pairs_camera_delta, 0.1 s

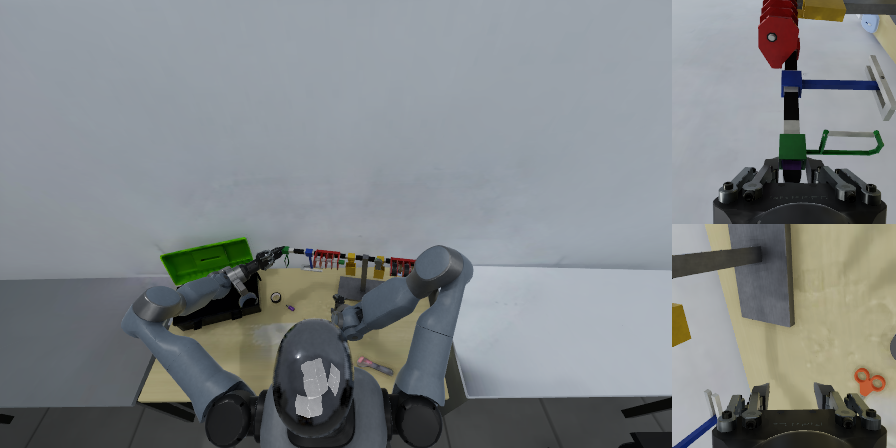R -13 330 1174, -24 5 97, -16 98 -9, 46. L -231 113 1218, 80 -46 39, 3 68 74, 27. Camera 1242, -3 -68 -74

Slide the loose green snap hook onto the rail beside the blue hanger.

R: position x=+0 y=+0 z=+0 grip=+2 | L: position x=+5 y=+0 z=-1 rotation rx=+0.0 ry=+0.1 rz=+0.0 grip=-27
